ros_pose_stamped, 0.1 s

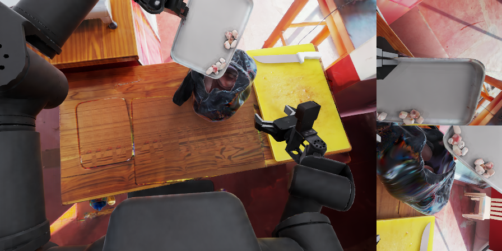R 364 -322 225, 79 23 -56, 28 -96 0, 107. L 629 -29 343, 32 -48 -82, -52 -81 27, 3. Camera 150 8 859, 24 -9 -97, -2 -100 9
right_pose: {position: {x: 0.3643, y: -0.3220, z: 0.2254}, orientation: {x: -0.875, y: -0.123, z: -0.463, w: 0.066}}
right_gripper: {position: 0.1066}
left_pose: {position: {x: 0.6292, y: -0.0289, z: 0.3431}, orientation: {x: 0.924, y: -0.233, z: 0.226, w: 0.202}}
left_gripper: {position: 0.0032}

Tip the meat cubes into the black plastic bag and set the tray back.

left_pose: {position: {x: 0.6372, y: -0.0293, z: 0.3393}, orientation: {x: 0.915, y: -0.239, z: 0.240, w: 0.218}}
left_gripper: {position: 0.0000}
